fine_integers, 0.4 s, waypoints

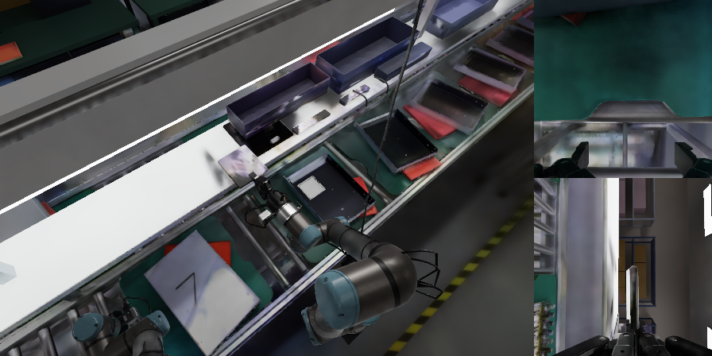R 559 -252 386, 100 3 0, 0 0 100, 4. L 458 411 45, 0 0 -100, -100 0 0, 87. Camera 99 38 1269, 41 -32 -86, -61 -79 0
55896,-25185,38625,11994,12272,12299,409,45831,41144,4509,-22223,22198,4,8746

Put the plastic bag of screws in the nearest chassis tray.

49087,-29267,39116,13748,9496,9316,3,45813,41145,4495,-22236,22177,7,8727
